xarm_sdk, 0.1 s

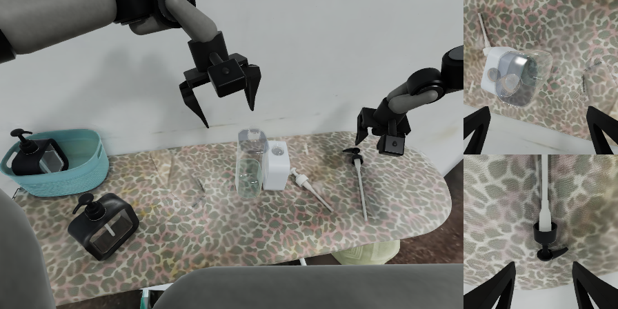R 515 -315 82, 11 0 -99, 26 97 3, 53. L 421 64 252, -16 -26 -95, -31 93 -20, 88. Base. Camera 64 61 509, 70 -1 -72, -1 -100 0
right.set_servo_cartesian([515.3, -314.8, 81.7, 178.5, 6.0, 164.8])
right.set_gripper_position(497)
left.set_servo_cartesian([421.5, 63.7, 252.3, -168.0, -13.5, -164.2])
left.set_gripper_position(832)
base.move(0.0, 0.0, 0.0)

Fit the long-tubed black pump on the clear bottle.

right.set_servo_cartesian([515.8, -312.0, 81.2, 178.4, 5.9, 165.2])
right.set_gripper_position(506)
left.set_servo_cartesian([426.4, 54.6, 247.4, -170.0, -12.5, -166.0])
left.set_gripper_position(846)
base.move(0.0, 0.1, 0.0)
